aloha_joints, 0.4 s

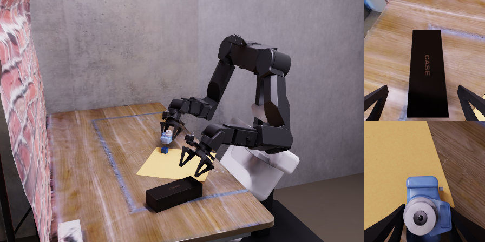R joints -23 4 34 -94 -18 4 73, 454 18 71, 46 38 -80, 65 -76 1, 55. L joints 19 -34 2 86 31 9 -61, 518 461 119, 69 16 -70, 23 -97 0, 98. Camera 1004 1678 791, -33 -88 -34, -94 35 0
[0.323, -0.600, 0.035, 1.499, 0.533, 0.165, -1.069, 0.98, -0.397, 0.078, 0.601, -1.641, -0.309, 0.066, 1.273, 0.55]

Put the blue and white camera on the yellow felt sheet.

[0.323, -0.600, 0.035, 1.499, 0.533, 0.165, -1.069, 1.00, -0.475, 0.055, 0.715, -1.545, -0.411, 0.183, 1.232, 0.15]
